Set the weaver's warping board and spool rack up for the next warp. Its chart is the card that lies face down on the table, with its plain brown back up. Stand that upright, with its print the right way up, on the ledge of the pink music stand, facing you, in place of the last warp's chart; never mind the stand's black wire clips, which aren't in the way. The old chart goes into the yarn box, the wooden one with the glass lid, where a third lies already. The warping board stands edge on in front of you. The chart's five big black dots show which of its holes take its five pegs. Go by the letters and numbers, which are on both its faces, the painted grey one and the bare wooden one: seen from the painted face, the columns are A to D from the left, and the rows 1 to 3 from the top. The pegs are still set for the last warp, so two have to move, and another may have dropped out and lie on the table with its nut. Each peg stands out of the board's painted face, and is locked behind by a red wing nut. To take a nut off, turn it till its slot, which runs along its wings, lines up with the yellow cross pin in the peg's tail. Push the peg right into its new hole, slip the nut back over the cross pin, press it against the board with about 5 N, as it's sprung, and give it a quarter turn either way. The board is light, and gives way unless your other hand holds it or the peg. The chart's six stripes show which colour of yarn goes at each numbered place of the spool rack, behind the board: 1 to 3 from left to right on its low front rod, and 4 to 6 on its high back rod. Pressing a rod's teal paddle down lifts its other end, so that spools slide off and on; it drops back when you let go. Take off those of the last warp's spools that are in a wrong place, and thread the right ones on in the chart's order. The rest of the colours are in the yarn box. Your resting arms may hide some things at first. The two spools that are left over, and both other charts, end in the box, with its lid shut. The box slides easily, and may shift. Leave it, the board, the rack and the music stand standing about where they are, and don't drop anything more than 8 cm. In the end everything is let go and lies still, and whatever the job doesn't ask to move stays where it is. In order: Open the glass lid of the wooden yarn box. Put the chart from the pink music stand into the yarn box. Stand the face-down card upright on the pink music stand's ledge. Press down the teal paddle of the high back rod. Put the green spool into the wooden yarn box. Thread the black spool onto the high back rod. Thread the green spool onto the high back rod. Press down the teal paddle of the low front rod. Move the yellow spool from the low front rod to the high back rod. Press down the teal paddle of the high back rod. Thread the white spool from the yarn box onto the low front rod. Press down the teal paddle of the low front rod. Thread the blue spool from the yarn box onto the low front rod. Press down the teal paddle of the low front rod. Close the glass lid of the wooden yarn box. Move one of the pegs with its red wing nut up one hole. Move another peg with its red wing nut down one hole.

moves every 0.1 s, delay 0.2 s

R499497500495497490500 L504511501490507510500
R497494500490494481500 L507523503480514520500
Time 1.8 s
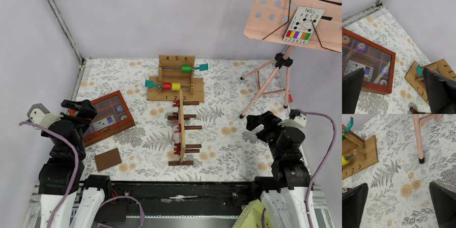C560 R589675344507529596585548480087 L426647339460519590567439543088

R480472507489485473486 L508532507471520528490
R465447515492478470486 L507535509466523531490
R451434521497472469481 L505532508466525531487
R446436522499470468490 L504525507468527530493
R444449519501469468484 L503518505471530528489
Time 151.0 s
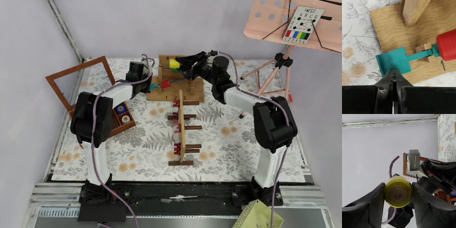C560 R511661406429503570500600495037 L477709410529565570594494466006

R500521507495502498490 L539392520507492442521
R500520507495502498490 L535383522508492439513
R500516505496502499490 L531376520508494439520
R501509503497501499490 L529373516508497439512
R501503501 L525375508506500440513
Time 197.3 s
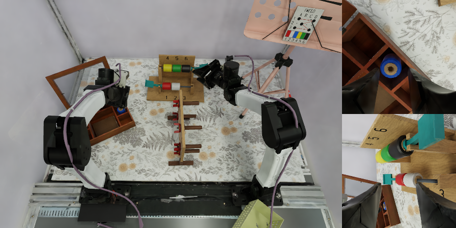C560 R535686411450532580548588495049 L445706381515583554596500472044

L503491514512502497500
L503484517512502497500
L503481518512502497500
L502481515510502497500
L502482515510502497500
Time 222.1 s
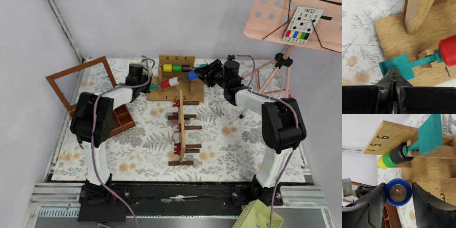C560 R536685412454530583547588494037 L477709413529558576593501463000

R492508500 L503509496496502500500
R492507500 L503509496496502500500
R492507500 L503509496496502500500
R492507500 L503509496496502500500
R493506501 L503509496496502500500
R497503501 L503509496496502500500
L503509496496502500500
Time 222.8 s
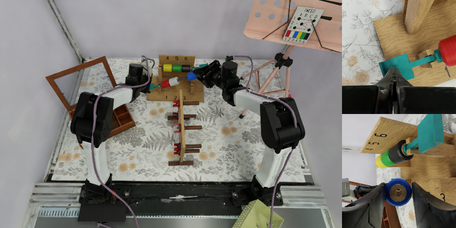C560 R534686412454531583548588494037 L477709413529558576593501463000

R503500500 L503509496496502500500
R503500500 L503509496496502500500
R503500500 L503509496496502500500
R502500500 L503509496496502500500
L503509496496502500500
L503509496496502500500
R497501501500501501490 L503509496496502500500
R494502504501502501490 L503509496496502500500
R490505503 L503509496496502500500
R489507503500501500490 L503509496496502500500
R491506502500501499514 L503509496496502500500
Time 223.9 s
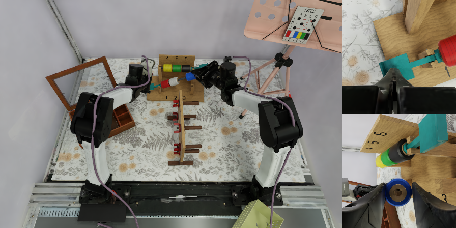C560 R533687413453530583547588494037 L477709413529558576593501463000

R495505502499501499513 L503509496496502500500
R503506492499495494512 L503509496496502500500
R509509483499489489500 L503509496496502500500
R522513468501481482500 L503509496496502500500
R534515455503476476500 L503509496496502500500
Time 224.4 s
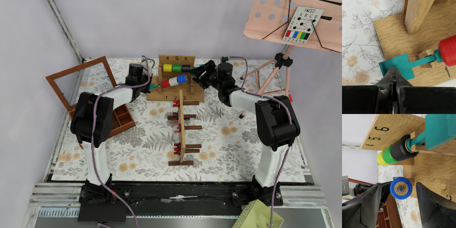C560 R529688412450530581547588497049 L477709413529558576593501463000

R548514440507472472500 L503509496496502500500
R551515430509469470500 L503509496496502500500
R544520421511465471500 L502506492494502500500
R537526416511462472500 L501503489491502501500
R528530413511460475500 L501498487490502501500
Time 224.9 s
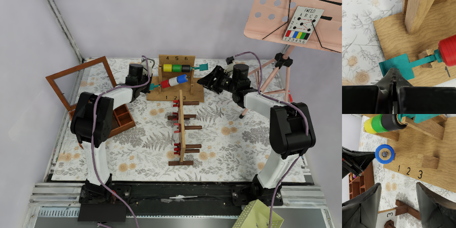C560 R542689398436536568564574520049 L477709413529558576593501463000

R521531412511459478500 L500491487490502501500
R515526412513459483500 L497486483490504504500
R511522411514460486500 L494480480490505508500
R508515414516462492495 L481462476491506512514
R505509418517464496495 L469444475493506515507
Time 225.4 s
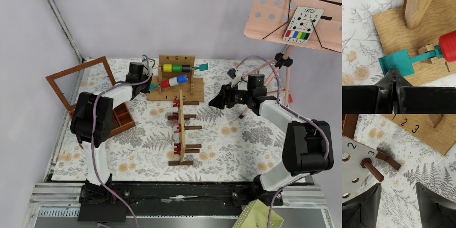C560 R550692373421543544562549562049 L476709411528564571593501463000

R500503427520468500500 L455421476498507517509
R496499433521471503500 L447396482506508518500
R484498433523472506500 L434388485509508519510
R474498433524473507500 L427395482507509521507
R467505426519473508500 L424410480503511524513
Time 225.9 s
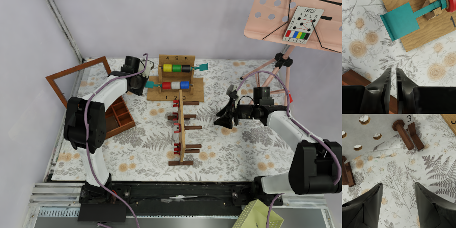C560 R551691353410537524534522592045 L466700398521580556587511452010

R464509422515472507500 L422423477499512525509
R474511437509478505500 L418432476496514526514
R485513451503485503500 L414435476495515526509
R495513470498492501500 L412438476494515525514
R500515479495496500500 L413445475492516525509
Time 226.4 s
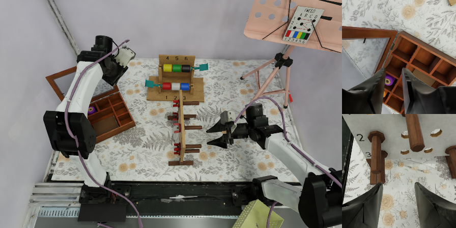C560 R539689330403526503503498600045 L439675393506585552575531441029

R501514484494498499500 L414458480490516525512
R502514484493498499500 L416466485490517524506
R502514484493498498500 L421485496489514521500
R502514484493498498500 L425501505489512517500
R502514484492498498500 L442506509492508512500
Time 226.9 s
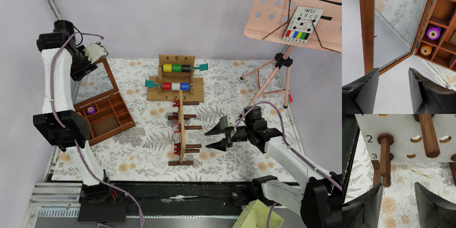C560 R538689328403524501499494600045 L406661389490590542554541426046

R502513484492499498500 L457504509497505508500
R502510487493499499500 L475490504502503506500
R501506491495500499500 L486477500506502505500
R501501496 L489476499507500503500
L489477500507499503500
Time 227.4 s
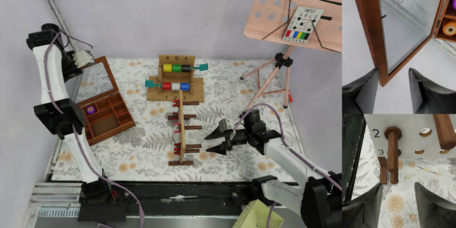C560 R538693325403526498498499600045 L390670392484594530543534416046

L490477500507499502500
L490477500507498503500
L491480499507498502500
L495489498504499501500
L498492499
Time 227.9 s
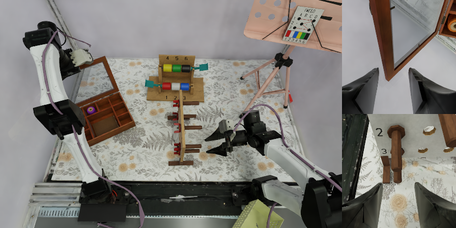C560 R538693324403526498498501600045 L388666392482593533542537417046

L500492500
L501492501
L501492500
L501493500
L502495500
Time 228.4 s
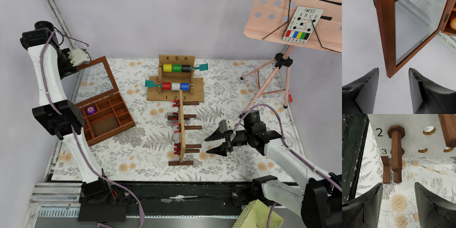C560 R538693324403526498498501600045 L387666392482592534543538418046

L502498500
L501502500
L501504500
L501504500
L501503501
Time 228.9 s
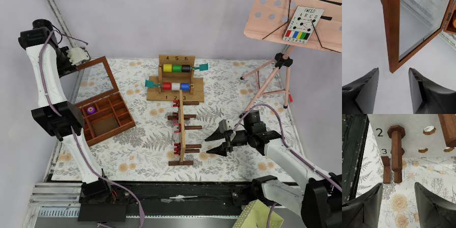C560 R538693323403526498498501600045 L387663392481591536542541419046

hold
hold
L498504511503501501500
L496507522507501502500
L495520522505501501500
L496529517502501500500
